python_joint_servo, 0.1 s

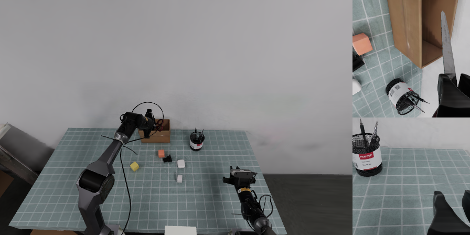R joints 0 57 -9 1 -24 -1, 287 -293 143, 94 -2 -35, 0 -100 4, 23. L joints -17 104 -106 -5 57 -100, 471 127 247, 56 -25 -79, 81 -4 59, 14. Camera -108 7 917, 69 0 -72, 2 -100 2
right.servo_j([0.005, 0.996, -0.156, 0.012, -0.418, -0.010])
right.gripper.move(0.023)
left.servo_j([-0.304, 1.808, -1.843, -0.080, 0.994, -1.740])
left.gripper.move(0.014)

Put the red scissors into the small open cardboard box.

right.gripper.move(0.024)
left.servo_j([-0.187, 1.944, -2.052, -0.246, 1.088, -1.770])
left.gripper.move(0.000)
